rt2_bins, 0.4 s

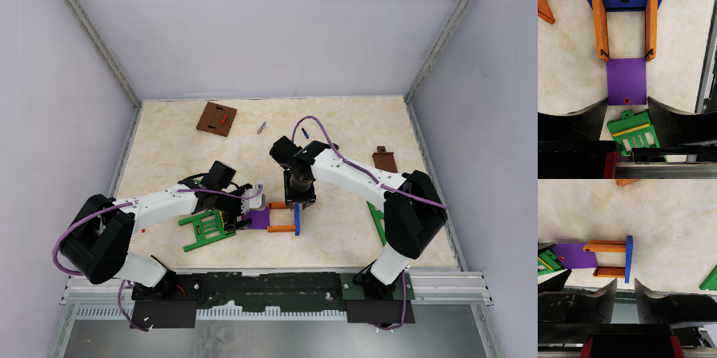R 224 -83 95, 13 4 -99, 4 -100 -4, 33. L 213 81 36, 2 -63 -78, -100 -1 -2, 77. Camera -108 -19 862, 48 3 -88, 0 -100 -3

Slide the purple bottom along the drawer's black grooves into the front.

0 123 131 120 128 128 128 160 128 128 128 128 128 128 65
